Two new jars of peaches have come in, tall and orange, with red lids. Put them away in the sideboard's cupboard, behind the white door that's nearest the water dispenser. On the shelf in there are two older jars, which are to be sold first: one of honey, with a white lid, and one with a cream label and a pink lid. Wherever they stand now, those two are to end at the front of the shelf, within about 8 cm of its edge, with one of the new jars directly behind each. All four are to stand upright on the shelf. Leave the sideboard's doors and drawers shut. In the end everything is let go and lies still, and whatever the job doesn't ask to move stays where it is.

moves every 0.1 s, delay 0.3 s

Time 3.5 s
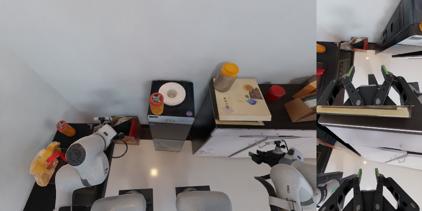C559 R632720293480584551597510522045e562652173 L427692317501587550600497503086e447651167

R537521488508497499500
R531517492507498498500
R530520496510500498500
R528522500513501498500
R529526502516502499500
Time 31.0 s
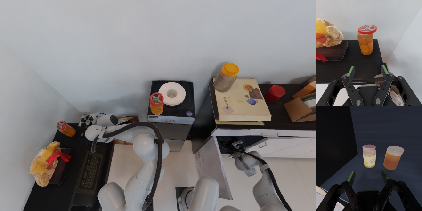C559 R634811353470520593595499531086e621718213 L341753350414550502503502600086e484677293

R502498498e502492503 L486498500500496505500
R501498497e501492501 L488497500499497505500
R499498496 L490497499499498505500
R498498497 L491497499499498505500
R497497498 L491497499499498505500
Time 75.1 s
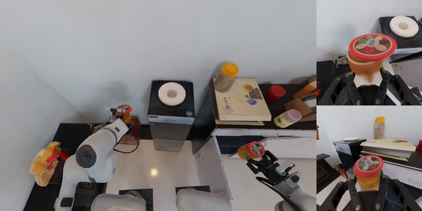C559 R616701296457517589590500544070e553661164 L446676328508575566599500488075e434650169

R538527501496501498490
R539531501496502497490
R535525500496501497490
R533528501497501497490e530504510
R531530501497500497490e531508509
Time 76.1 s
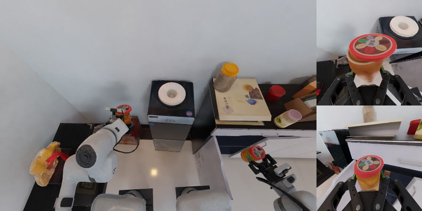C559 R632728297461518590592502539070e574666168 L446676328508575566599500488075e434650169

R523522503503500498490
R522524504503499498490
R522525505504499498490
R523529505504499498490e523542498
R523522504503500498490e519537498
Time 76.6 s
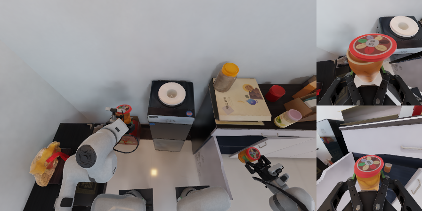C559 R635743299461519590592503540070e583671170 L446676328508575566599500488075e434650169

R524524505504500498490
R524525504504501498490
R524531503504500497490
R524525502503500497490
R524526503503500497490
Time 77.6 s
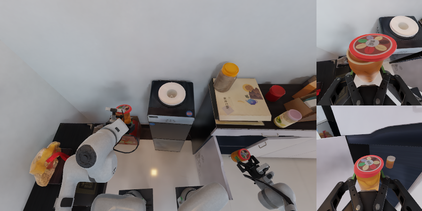C559 R636773304458515589591503542070e598693173 L446676328508575566599500488075e434650169

R518527511502501496490
R518522509502501496490
R516514511501501496490
R515506512501501496490
R514500511501501496490e508500509
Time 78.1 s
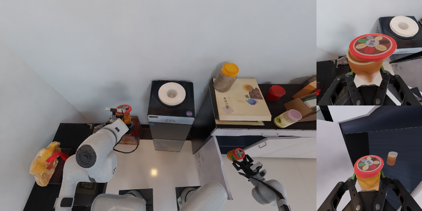C559 R635787309457513589590503543070e603704177 L446676328508575566599500488075e434650169

R514497508500501495490e508494509
R515496505500501495490
R518493503500502496490
R519491502501503497490
R520490501501503497490
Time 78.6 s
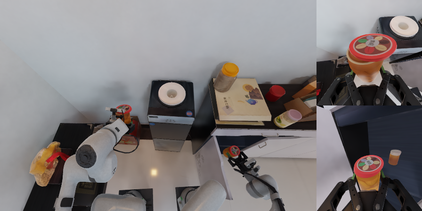C559 R632795316457513589590503543070e606711181 L446676328508575566599500488075e434650169

R519490501502503497490e505487506
R519490502502503497490e506486507
R519489500501502496490
R521489497500502496490
R523486495500502496490
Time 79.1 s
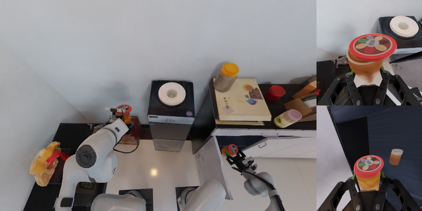C559 R630796319457513589590503543070e608711184 L446676328508575566599500488075e434650169

R524485492500502496490
R525485491500502496490
R524485491500501496490
R521485492500501496490
R514486492
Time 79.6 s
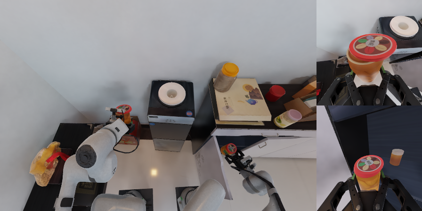C559 R630797321458512590591503542070e609711185 L446676328508575566599500488075e434650169

R505490493
R498494495
R496498497
R495501500
R495501501
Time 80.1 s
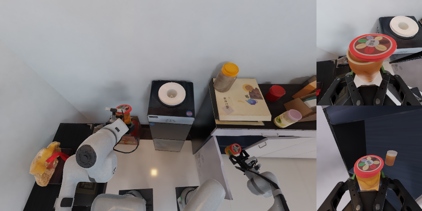C559 R637794319460514590591499541070e609708185 L446676328508575566599500488075e434650169

R495501501
R497501500
hold
hold
R502500501
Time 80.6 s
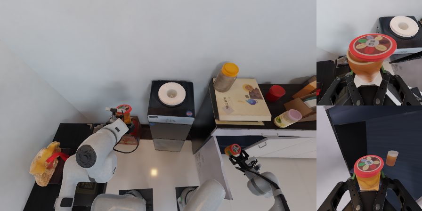C559 R635794319459514590591500542070e609707185 L446676328508575566599500488075e434650169

R502501501
R502501502
R501500502
R501500502
R501500502
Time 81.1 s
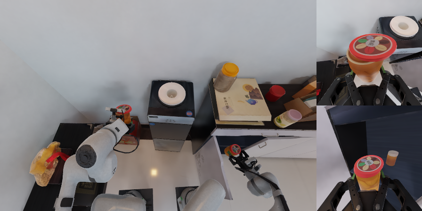C559 R635794318459514590591500542070e609707185 L446676328508575566599500488075e434650169

R501500502
R501500502
R495501516
R488502529
R486503533
R482505541
R481507545e516511528
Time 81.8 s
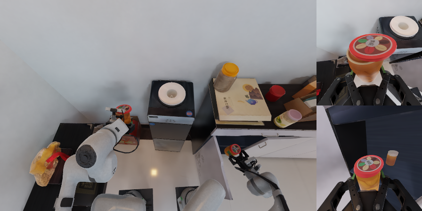C559 R635794319460514590591500541070e609707185 L446676328508575566599500488075e434650169

R485507539e516507527
R484507541
R484507542
R487506536
R486506539
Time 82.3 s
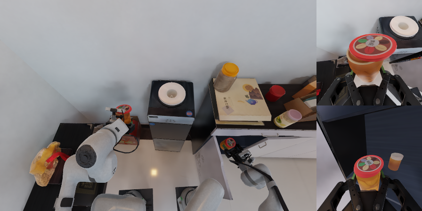C559 R628795332460513591591500540070e613711191 L446676328508575566599500488075e434650169

R485507541e512512532
R487507537e512509531
R486508541
R486509544
R490509540
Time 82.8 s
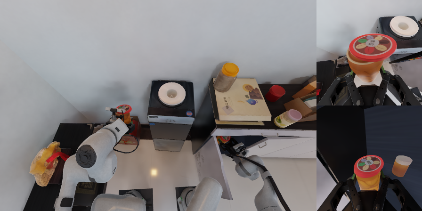C559 R622795345460514590591500541070e617714200 L446676328508575566599500488075e434650169

R490509543e509513539
R491510542e508512539
R494510536
R496510531
R498509527
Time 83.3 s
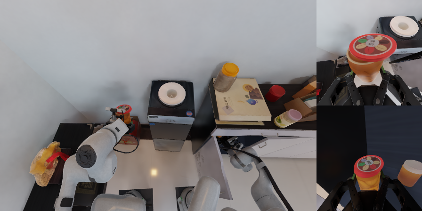C559 R615796358459514590591501541070e620716209 L446676328508575566599500488075e434650169

R500509522e503506525
R500510520e503505524
R501512518
R500514516
R500515513
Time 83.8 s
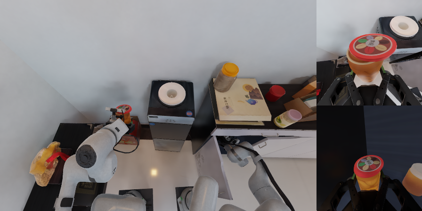C559 R612798366459514590591501541070e622718218 L446676328508575566599500488075e434650169

R501515512
R501516510e501505518
R502516510e501504518
R502515509
R502514509
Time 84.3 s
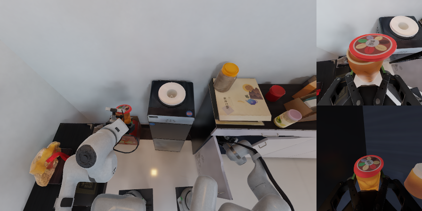C559 R611801369460515590591501541070e622718222 L446676328508575566599500488075e434650169

R502510509
R502507508
R502505507
R502504507
R502504507
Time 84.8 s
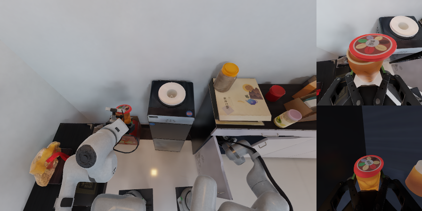C559 R611804370460515590592502540070e623719224 L446676328508575566599500488075e434650169

R502504507
R502505506
R501504505
R500503503
hold
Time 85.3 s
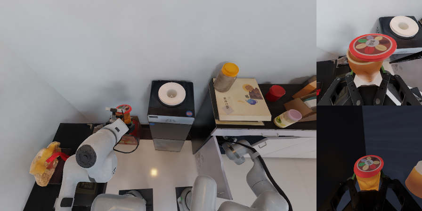C559 R611804371460514590591500541070e623719225 L446676328508575566599500488075e434650169

R501502499
R501502498
R501502498
R501502498
R501502498
R501502498
R501502498
R501502498
R501502498
R501502498499500500516
R501502498499500500516
R501502498499500500516
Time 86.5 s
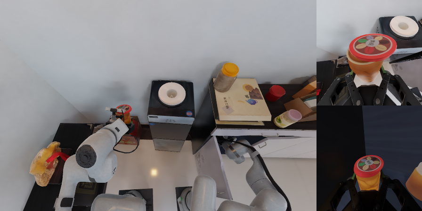C559 R611805372459513590591500541070e623720227 L446676328508575566599500488075e434650169

R501502498499500500513
R500502498
R499502499
R498502499
R498502499
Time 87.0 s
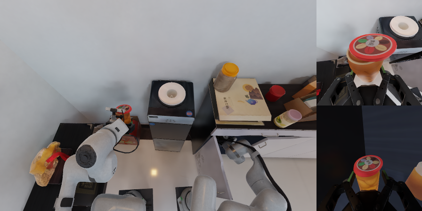C559 R612805372459513590591500541086e623720226 L446676328508575566599500488075e434650169

R498502499
R498502499
R498502499
R503501489
R508499479
R512496469
R515493461
R515491455
R513490452
R512491449499497499500
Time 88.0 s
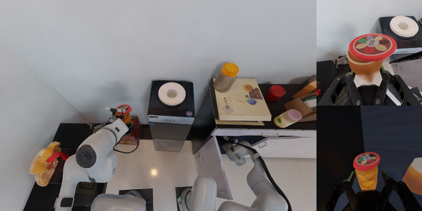C559 R615806368461513591592500539086e622719224 L446676328508575566599500488075e434650169

R511491448499496499500
R509492451498496499500
R513494453498497499500
R516496454497498499500
R518497456496499500500
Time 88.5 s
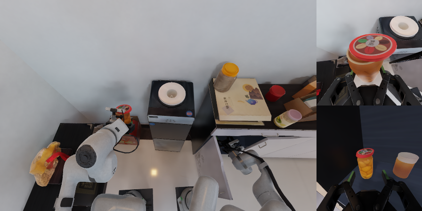C559 R623805353463512592593500538086e621714214 L446676328508575566599500488075e434650169

R524503472494503500500
R529508487493507499500e497499489
R530511499492509499500e498505496
R531514515492511499500
R532515527493513500500
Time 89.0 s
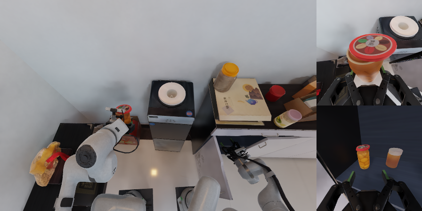C559 R633806339467514593594499534086e620710206 L446676328508575566599500488075e434650169

R532516533495514500500
R525515530497512501500
R523516528498510501500
R522515525498510500500
R523513522498509500500
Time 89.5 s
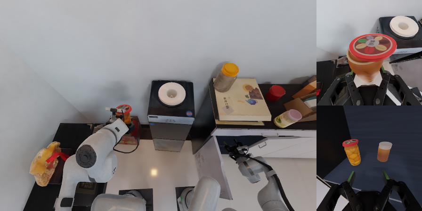C559 R642810343479525595598500521086e620712207 L446676328508575566599500488075e434650169

R521511521499508499500
R518509518499507499500
R516508516499507499500
R514507515500506499500
R513507514500505498500
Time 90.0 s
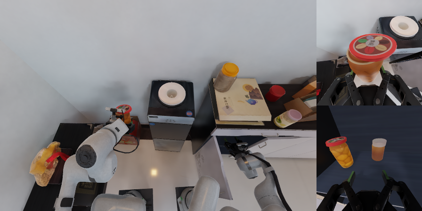C559 R648814349488528595599501513086e620718211 L446676328508575566599500488075e434650169

R513507514500505498500
R513507514500505498500
R511505512500504499500
R509504511500504499500
R508503509501503499500
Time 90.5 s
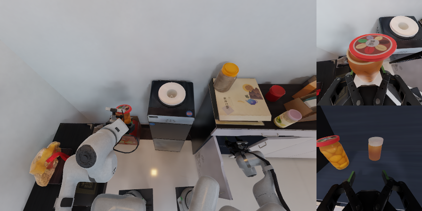C559 R651816352492530595600501508086e620721213 L446676328508575566599500488075e434650169

R507502508
R506502507e500504507
R506502507e501504507
R505502506
R503501505
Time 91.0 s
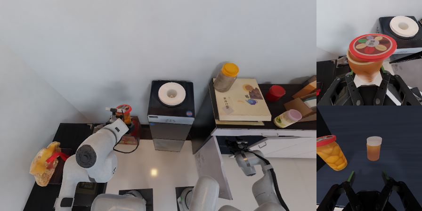C559 R652817353494531595600502506086e620723214 L446676328508575566599500488075e434650169

R502500503
hold
hold
hold
hold
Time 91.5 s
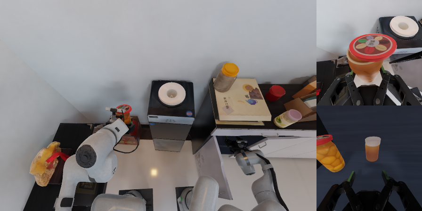C559 R653817355496530595600500504086e620724216 L446676328508575566599500488075e434650169

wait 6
R499500512
R499502526
R498505539
R499509548
R500513549498501500500
R501515547498502500500
R503514540498503501500
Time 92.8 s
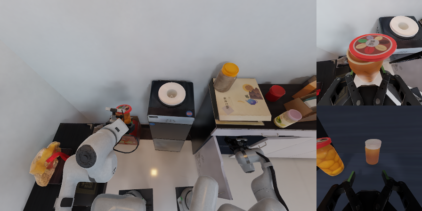C559 R653816361495528596600500505086e621725220 L446676328508575566599500488075e434650169

R502514534499503501500
R502514530499503501500
R502513526
R500512520
R500511519
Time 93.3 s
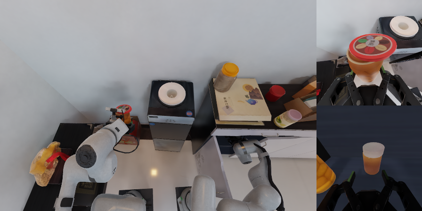C559 R654817375496530595600499504086e621726234 L446676328508575566599500488075e434650169

R499510517
R499510517501502502500
R497509515501502503500
R497508515
R497508515
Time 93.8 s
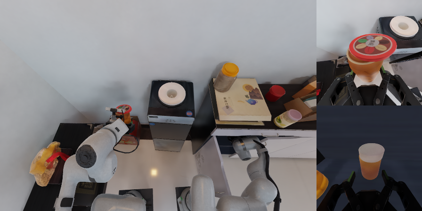C559 R656818381498531595600498503086e621727241 L446676328508575566599500488075e434650169

R498507516
R499507515
R498507513
R497507510501502503500e496504513
R496507508501502503500e497504511
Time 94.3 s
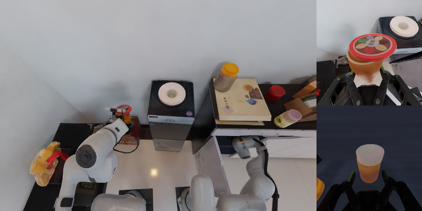C559 R657819384499531595600498502086e620727244 L446676328508575566599500488075e434650169

R496507507
R499504506
R502502505
R502501504
R500502503
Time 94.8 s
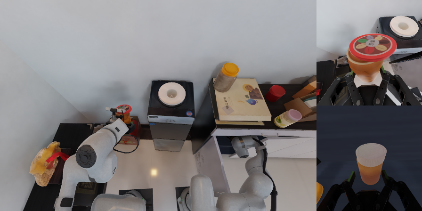C559 R656820385500531595600501500086e620727246 L446676328508575566599500488075e434650169

R498502502
R498502501
R498502500
R498501499
hold
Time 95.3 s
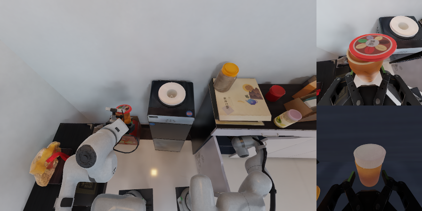C559 R657820387500530595600500500086e619728248 L446676328508575566599500488075e434650169

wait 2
R499500500500500500460
R499500500500500500460
R499500499500500500460
R497500500500499501460
R497500500500499501460
